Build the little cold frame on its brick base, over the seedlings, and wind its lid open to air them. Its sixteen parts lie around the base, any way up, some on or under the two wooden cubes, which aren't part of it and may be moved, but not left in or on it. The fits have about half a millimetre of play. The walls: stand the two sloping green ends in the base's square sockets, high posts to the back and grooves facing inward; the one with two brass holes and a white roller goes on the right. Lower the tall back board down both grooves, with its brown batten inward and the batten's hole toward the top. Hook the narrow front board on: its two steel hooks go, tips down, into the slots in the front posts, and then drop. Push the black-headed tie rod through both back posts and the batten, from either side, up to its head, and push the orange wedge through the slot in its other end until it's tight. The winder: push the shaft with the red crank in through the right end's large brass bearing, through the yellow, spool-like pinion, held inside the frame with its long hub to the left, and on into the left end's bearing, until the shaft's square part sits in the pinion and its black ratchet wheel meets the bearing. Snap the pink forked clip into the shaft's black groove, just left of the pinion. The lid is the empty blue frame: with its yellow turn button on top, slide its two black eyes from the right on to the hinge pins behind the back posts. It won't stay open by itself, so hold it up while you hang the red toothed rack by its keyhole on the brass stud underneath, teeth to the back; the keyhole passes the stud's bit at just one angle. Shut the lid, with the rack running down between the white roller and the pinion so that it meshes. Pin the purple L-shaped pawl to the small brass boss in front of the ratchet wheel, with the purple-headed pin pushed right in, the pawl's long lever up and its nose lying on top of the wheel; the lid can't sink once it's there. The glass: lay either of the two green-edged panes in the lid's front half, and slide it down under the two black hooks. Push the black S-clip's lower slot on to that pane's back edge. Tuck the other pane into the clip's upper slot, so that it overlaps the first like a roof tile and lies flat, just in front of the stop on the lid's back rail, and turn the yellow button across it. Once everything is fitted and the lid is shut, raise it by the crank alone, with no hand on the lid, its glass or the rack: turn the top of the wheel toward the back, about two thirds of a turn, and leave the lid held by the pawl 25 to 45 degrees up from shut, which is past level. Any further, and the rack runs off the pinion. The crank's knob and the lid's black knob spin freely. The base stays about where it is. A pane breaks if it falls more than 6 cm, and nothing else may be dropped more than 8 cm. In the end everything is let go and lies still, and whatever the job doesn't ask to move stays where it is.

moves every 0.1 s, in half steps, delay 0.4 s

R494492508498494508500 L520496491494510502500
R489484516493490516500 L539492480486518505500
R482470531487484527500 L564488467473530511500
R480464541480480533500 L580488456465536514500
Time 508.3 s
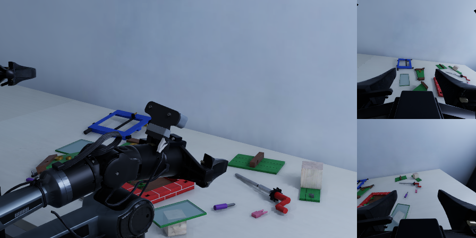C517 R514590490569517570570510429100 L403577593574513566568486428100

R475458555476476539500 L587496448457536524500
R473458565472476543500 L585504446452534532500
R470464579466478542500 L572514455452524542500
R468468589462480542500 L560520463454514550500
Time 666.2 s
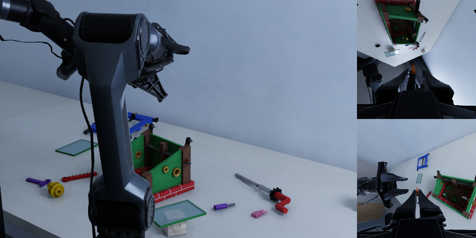C517 R475573560472546585571569486006 L463573570581556481552447566045

R569580485484440409495 L543578524608534505500
R573584481480438409495 L545574512608534503500
R577586478478438417495 L546564494608538499500
R581588476474438421495 L547558480610540499500
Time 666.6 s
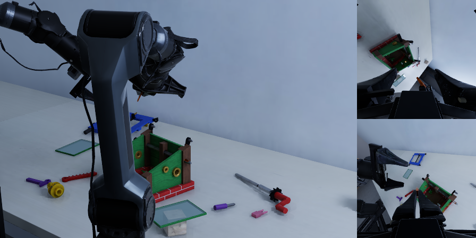C517 R482581561476558578594533505006 L465586578578562505561423519098

R573584477475446435495 L542548464606544499500
R565578481477454447495 L538540454604546499500
R547562486482470467495 L533536434596554499500
R534548494487482479495 L534536414596562499500
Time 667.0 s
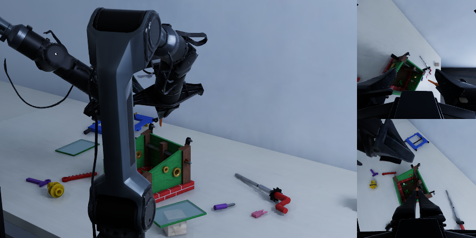C517 R493593559484575564592488537006 L473598580581554523559429461099

R522530497492492490495 L528538407582560498500
R518524499496496494495 L522540409570556497500
R516524499496498496495 L513538429550542500500
R516524499 L509534444534530500500
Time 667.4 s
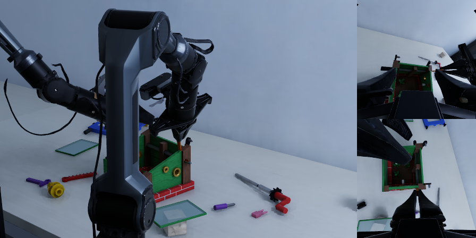C517 R501605557491585552574471560006 L479604573588540526541464416099

R518524499496504498495 L504524466518518501500
R518524499496504498495 L501514482508510500500
R518524499496504498495 L498510490504504500500
R518524499496504498495 L496510494
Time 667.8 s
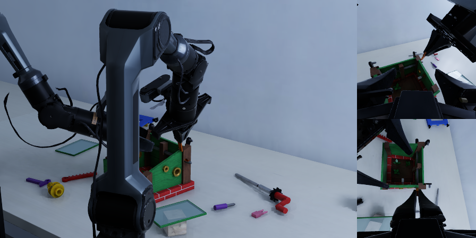C517 R501605557491585552571469563006 L483610561594532512514497401099

R518524499496504498495 L496508494
R518524499496504498495 L496510494
R518524499496504498495 L498508496
R518524499496504498495 L498506498
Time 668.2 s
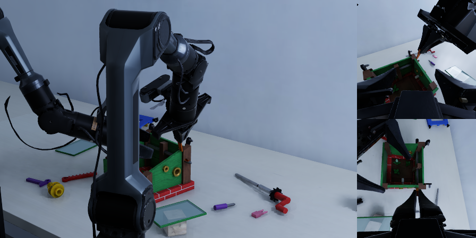C517 R501605557491585552571469564006 L484611559594532509509502400099

R518524497496504498495
R518524499496504498495
R518524499496504498495
R518524499496504498495
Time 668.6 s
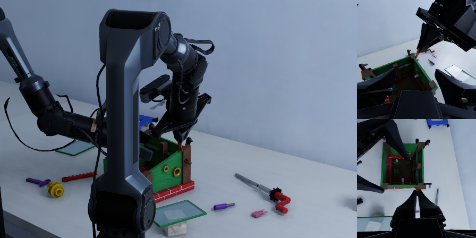C517 R501605557491585552571469564006 L483612558594532509509503400099

R512518497
R508514496498502500495
R504508496
R498502494500498500495
R502502492
R507502488
R511506486498504502495
R513508487
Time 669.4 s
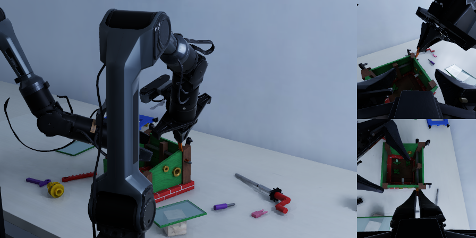C517 R501605557491585552570469564006 L483612558594532509509503400099

R510512492496506500495
R510516494494506500495
R512520497494506500495
R512524501494506498495
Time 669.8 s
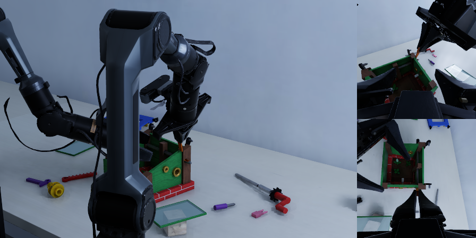C517 R501605557490585552570468565006 L483612558594532509509503400099

R514526501492504498495
R514528501492504498495
R514528499492504498495
R512528497492504500495
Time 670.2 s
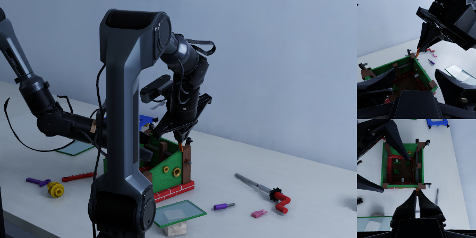C517 R501605557490585552571469564006 L483612558594532509509503400099

R510528496492504500495
R510530494492504500495
R508530494492504500495
R508530494492502500495
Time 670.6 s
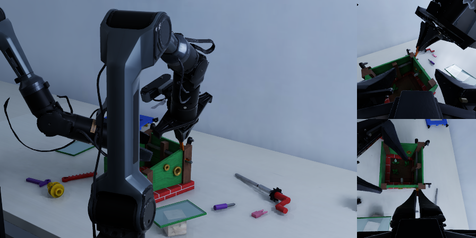C517 R502605558492585552571468563006 L483612558594532509509503400099

R508530494492502500495
R508530492492502500495
R506526492494502500495
R506524492494502500495
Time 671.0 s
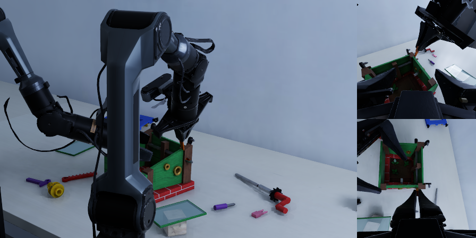C517 R502605558492585552571468563006 L483612558594532509509503400099

R506520494
R504516494496500500495
R502512494
R500508496
R500504496498500500495
R500502496
R500498496
R500496496
R500492496
R500490494
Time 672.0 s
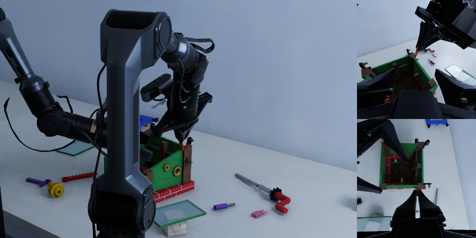C517 R502605558491585551571469563006 L483612558594532509509503400099

R502488492
R502488490
R507490488
R509496486498504500495
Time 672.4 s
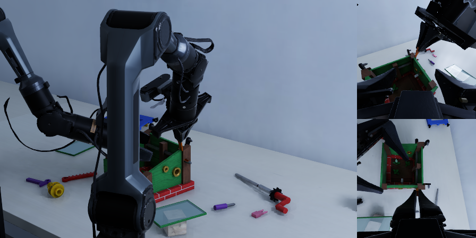C517 R501605558491586551571469564006 L483612558594532509509503400099

R511498484
R511502482494504500495
R509502484494504500495
R505500486
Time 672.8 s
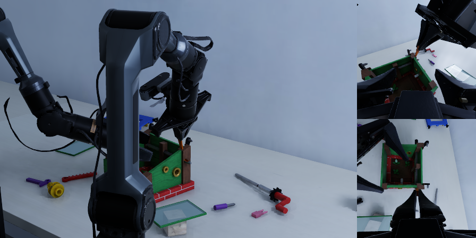C517 R501604557492585552571468563006 L483612558594532509509503400099

R505500488
R504498490
R502498490
R502498492
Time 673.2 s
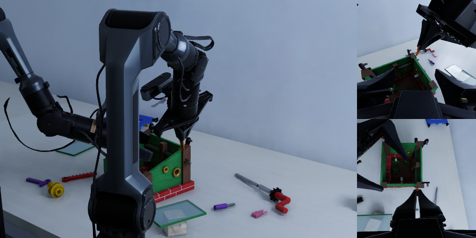C517 R502604557492586551571469563006 L483612558594532509509503400099

R502498494
R502500496
hold
hold
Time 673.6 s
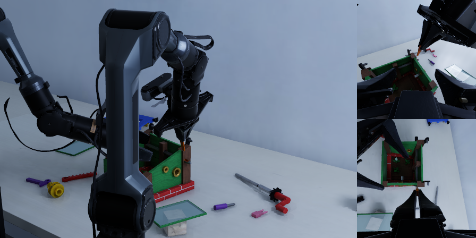C517 R502604556493586550571470563006 L483612558594532509509503400099

hold
hold
R500506500
R500510502
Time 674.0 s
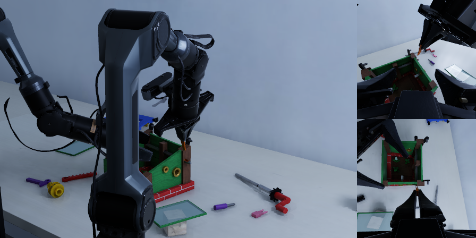C517 R503603555493586550572470563006 L483612558594532509509503400099

R502514504
R502516506
R504520508
R504522510502500498495
R503522512
R503522512
R501522514
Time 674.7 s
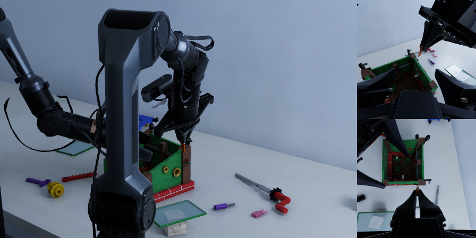C517 R503605555493587549572470563006 L483612558594532509509503400099

R501522512
R501516512
R500512510
R500508508
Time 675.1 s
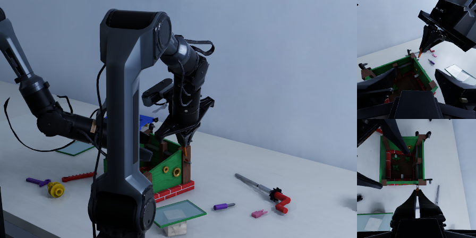C517 R503607555494587549572470563006 L483612558594532509509503400099

R500508508
R500508508
R500508508
R500506506
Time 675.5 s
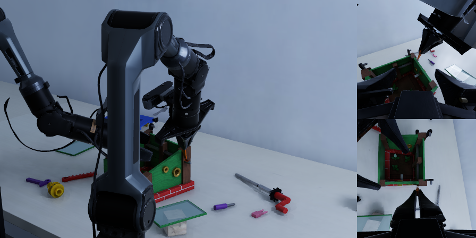C517 R503609555494587549571470563006 L483612558594532509509503400099

R500504504
hold
hold
hold
hold
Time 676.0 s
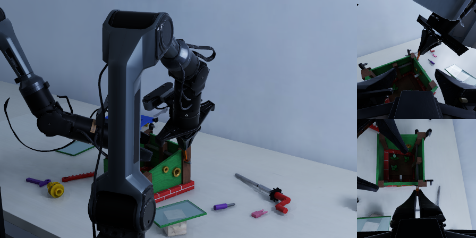C517 R503609556494587550572469563006 L483612558594532509509503400099

R500500502500502498495
R500502504
R504504504
R504506502
R504508500
R506510500
R506512500
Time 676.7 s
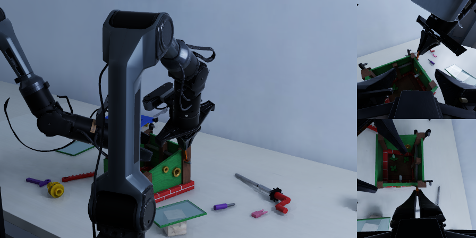C517 R503610557494586550572469562006 L483612558594532509509503400099

R506512498
R502508498
R502504498
hold
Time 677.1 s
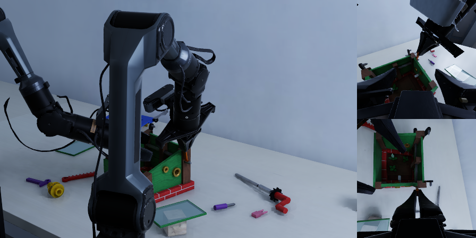C517 R504611557494586550572469562006 L483612558594532509509503400099

hold
R504506500500500502495
R504512500502500504495
R506514500504498504495
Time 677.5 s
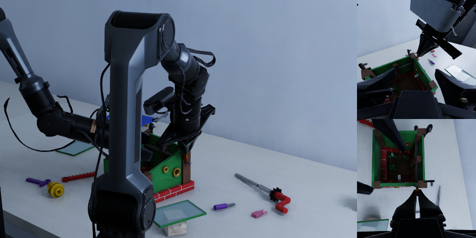C517 R504612557495586550572468562006 L483612558594532509509503400099

R506516502504498506495
R504510500
R502506500
hold
hold
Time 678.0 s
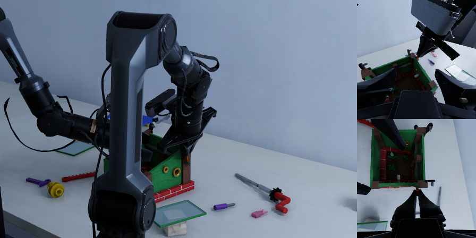C517 R504614558493586551572469562006 L483612558594532509509503400099

hold
R500506498
R500508496
R500510494498500500495
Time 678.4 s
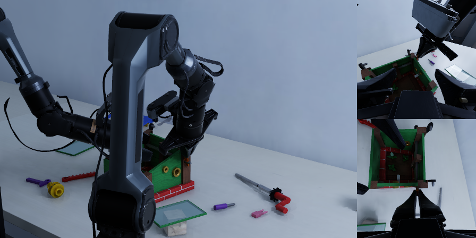C517 R505614558491585552572469563006 L483612558594532509509503400099

R498514494
R498516492494500502495
R498520492494498502495
R496522490494498502495
R497524488492498502495
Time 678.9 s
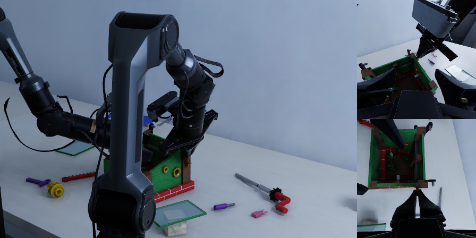C517 R505615558491585552572469562006 L483612558594532509509503400099

R497528488492498502495
R495532486490498504495
R495534486490498504495
R495536484488498503495
R495536484490498504495
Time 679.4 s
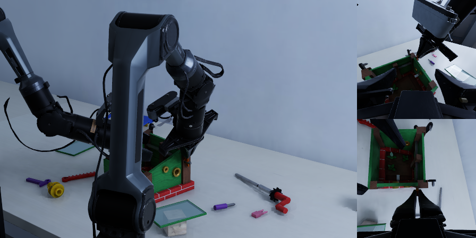C517 R505615558491585552572469562006 L483612558594532509509503400099

R495534484490498504495
R495534484488498503495
R495534484488500503495
R495534484490500504495
R495534484490498504495
R495536484488498503495
R495534484488498503495
R495528488492500502495 L492494510506502506460
R496522490494498502495 L483488519511502513460
R498514494496498502495 L455488530525508529468
R498508496498500500495 L432488539534512542488
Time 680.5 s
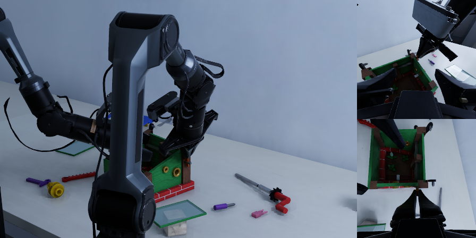C517 R505615558491585552572469562006 L483612558594532509509503400099

R498502496498500500514 L398504537545524562500
R500496494498500502510 L376522534552532579500
R501482486500500502506 L353540521548548586500
R501468480 L351548509536552584500
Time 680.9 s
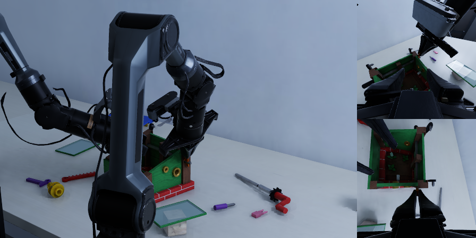C517 R505615558491585552572469562006 L479611561591539509505511401055

R499472482 L386538501517542559500
R499462478 L383540486507550558500
R501458474 L369546476501558566500
R501458474 L361554469495558572500
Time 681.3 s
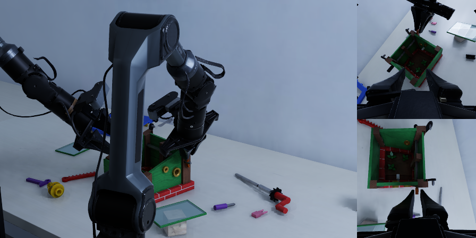C517 R505614557491585553572469562016 L460613566570571508476535409053

R501462478 L367556468491556572500
R501474486 L403544473489540556500
R500480492 L433536481488528541500
R500486496 L464520490491514524500
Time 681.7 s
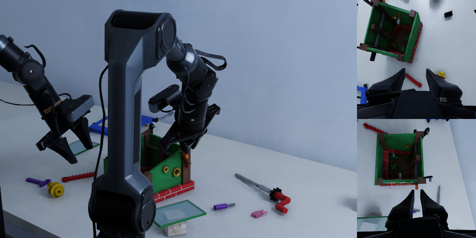C517 R506610555490584553573470561016 L444619564547588498445528421053

R500486496 L484506497495506512500
R500486498 L494500498498502506500
R500486498 L496498498
R500488498 L496498498
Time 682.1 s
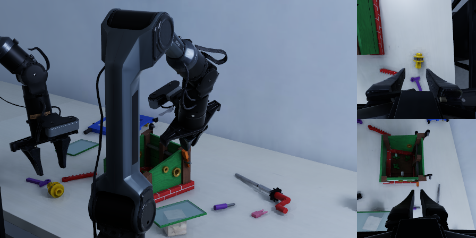C517 R506607552490585552573470562016 L426628560513598485421501438053

R500492500 L496498500
R502496500 L496498500
hold
hold
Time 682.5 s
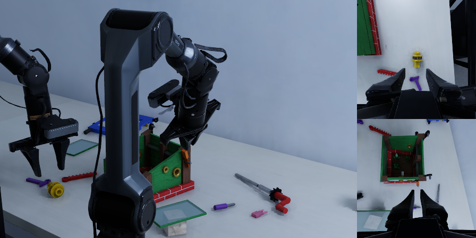C517 R505607552490585552572470562016 L426628560511598485420499440053

hold
hold
L502510498
L502518494
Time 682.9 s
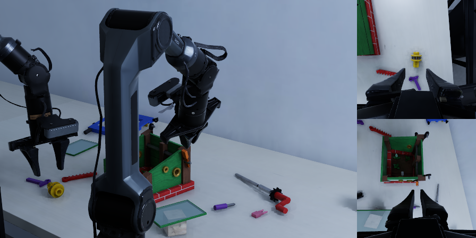C517 R506606552490585552572470562016 L425628559509598484420498440053

L506532494498500498500
L506544492
L506546490
L504540492
